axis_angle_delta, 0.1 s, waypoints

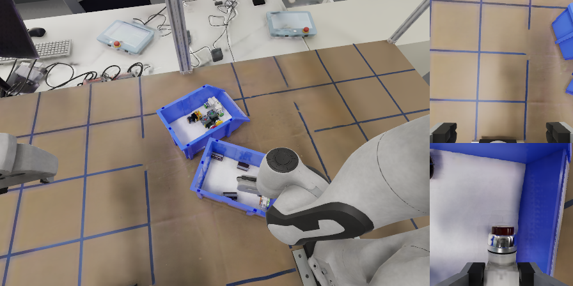R 234 -194 88, -13 -6 -99, -43 -90 11, 27. L 328 373 387, 0 -2 -100, 3 -100 2, 78. Camera 152 9 799, 40 -9 -91, -21 -98 0

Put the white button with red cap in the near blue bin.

right position: -0.2 -0.1 -0.6; rotation: -0.89 -0.32 0.32 0.2; gripper: 0.0
